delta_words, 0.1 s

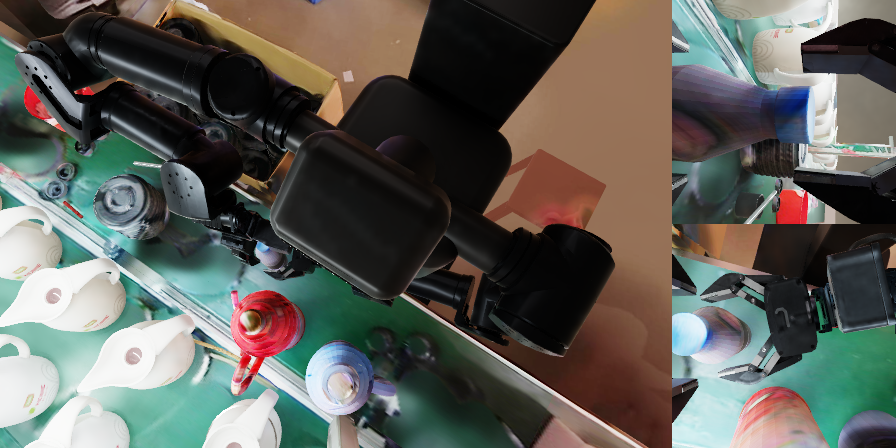R -174 858 189, 16 99 -6, -32 0 -95, 63. L -172 958 189, -98 17 11, 12 0 99, 86. Camera 1076, 0 96 27, 100 0 0

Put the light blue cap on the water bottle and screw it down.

R left 21 down 6 away 8 tipaway 3 cw 3 tipleft 2 open 1 L up 1 tipaway 0 open 1
